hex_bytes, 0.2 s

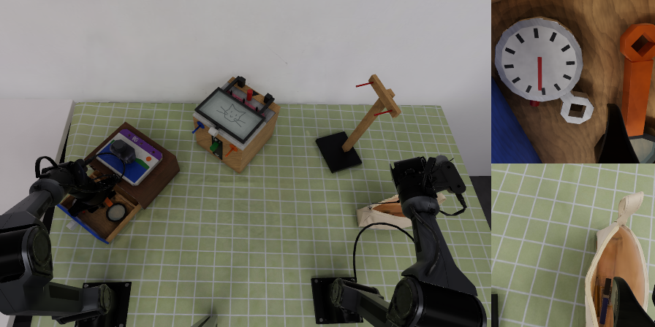R 490 672 247, 58 81 10, 17 0 -98, 22. L -340 816 269, 2 99 14, 73 -11 68, 30. Camera 851, 7 90 44, 100 -7 0

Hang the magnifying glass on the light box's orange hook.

800800800800800800C3B82C8207967D27FE818B60
